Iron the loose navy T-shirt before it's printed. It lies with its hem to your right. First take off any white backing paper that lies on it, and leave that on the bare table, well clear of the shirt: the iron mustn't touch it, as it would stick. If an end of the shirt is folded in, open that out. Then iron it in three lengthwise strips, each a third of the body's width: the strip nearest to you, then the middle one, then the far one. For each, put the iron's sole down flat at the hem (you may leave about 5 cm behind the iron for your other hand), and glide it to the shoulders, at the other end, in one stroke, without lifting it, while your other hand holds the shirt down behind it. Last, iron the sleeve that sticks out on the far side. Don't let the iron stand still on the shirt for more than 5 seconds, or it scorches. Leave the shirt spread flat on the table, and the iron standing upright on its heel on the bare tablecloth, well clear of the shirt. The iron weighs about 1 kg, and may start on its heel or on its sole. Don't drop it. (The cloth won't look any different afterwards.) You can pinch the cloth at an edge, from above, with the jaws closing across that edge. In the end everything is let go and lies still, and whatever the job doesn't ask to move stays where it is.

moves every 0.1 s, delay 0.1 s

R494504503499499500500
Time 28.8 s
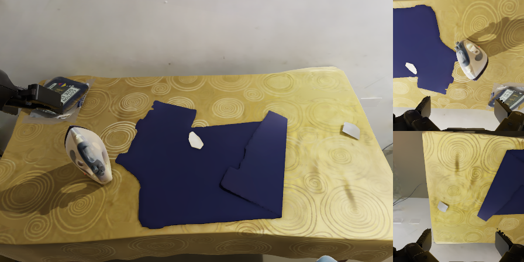C552 R597597334501588547400500502088 L416596342503587549400500505088

R488509506
R472521515497497499500
R461529521495496499500
R448538528493494499494
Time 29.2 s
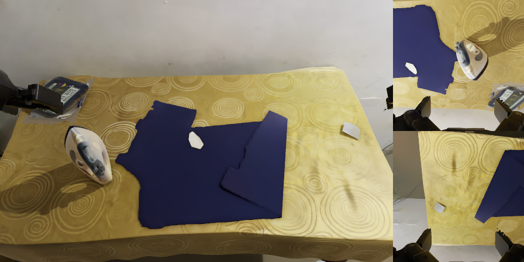C552 R593600336501589546400501501088 L416596342503587549400500505088

R445540530493494499494
R442543532493493499492
R442543532493493499500
R442544531492493499495
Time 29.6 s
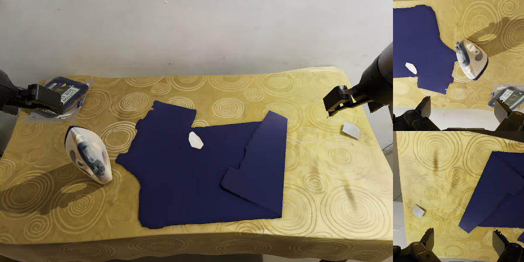C552 R571616348499593537400502492081 L416596342503587549400500505088

R441543531493494498500
R441542532493494498494
R441541532493494499500
R442542532493493499494
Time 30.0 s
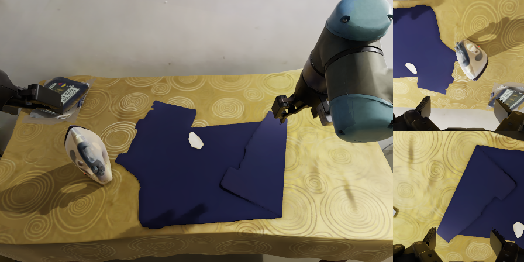C552 R552630358499596529401503485077 L416596342503587549400500505088

R442542531493493499500
R442542532493493498494
R442542532493494499500
R441542532493494498494
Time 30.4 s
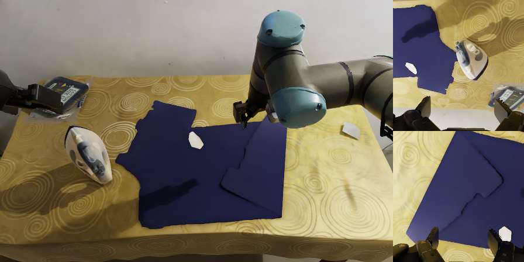C552 R528647371498598519403503475069 L416596342503587549400500505088

R441543531493494499500
R441542531493493498494
R442543531493493499500
R443543530493493499494
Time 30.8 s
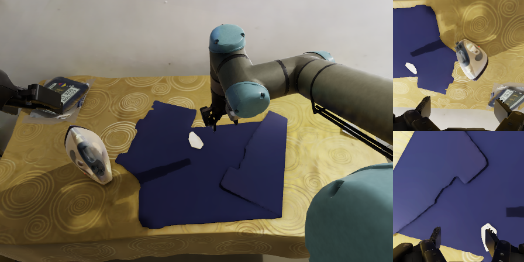C552 R507663382499600510406502467063 L416596342503587549400500505088

R445543530493494499500
R455540524494495499500
R464538519495496499500
R481528509497498500500
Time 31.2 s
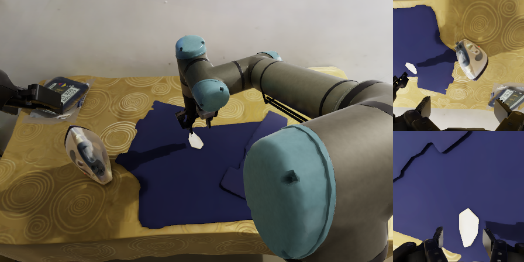C552 R489678392500600501408500460058 L416596342503587549400500505088

R490520504
R498509500
R499505500
hold
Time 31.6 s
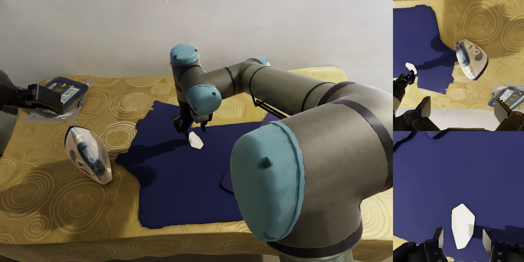C552 R485684394500600500409500459058 L416596342503587549400500505088

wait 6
R499505500
R499510501
R498519501
R498525501
R499524501
